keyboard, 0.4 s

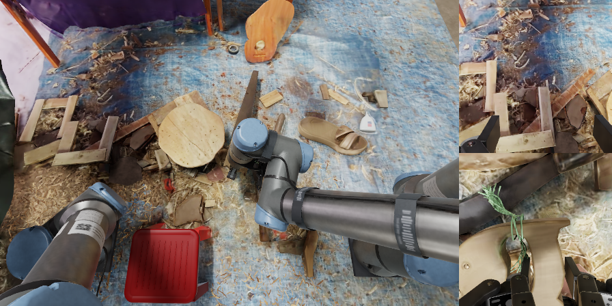R 13 741 203, -10 99 2, -36 -1 -93, 36. L -522 347 313, 3 89 45, 100 -3 -1, 87. Camera 814, -1 95 32, 100 1 0

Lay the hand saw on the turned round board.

R> r23 q1 l1 x36
